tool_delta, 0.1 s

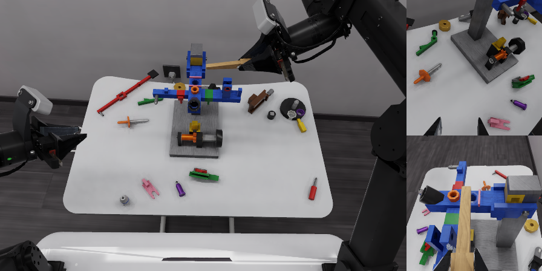R 98 411 401, -86 51 -8, -5 8 100, 16. L -249 484 267, 64 52 57, 74 -23 -63, 30. Camera 700, 3 88 48, 100 -3 0

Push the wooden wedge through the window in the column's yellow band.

R487523496495502498484 L495476496503498497501
